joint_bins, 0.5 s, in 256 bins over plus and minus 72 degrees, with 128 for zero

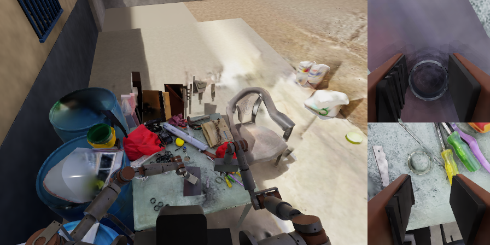R joints -59 83 89 -93 10 122 19, 487 -272 119, 1 -1 -100, -8 -100 0, 31. L joints 9 103 36 -40 83 -41 143, 503 -59 28, 31 -21 -93, -58 -82 -1, 32. Camera -114 -10 1256, 68 -1 -73, -3 -100 -2

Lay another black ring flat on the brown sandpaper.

128 128 128 128 128 128 128 109 128 128 128 129 127 128 129 184
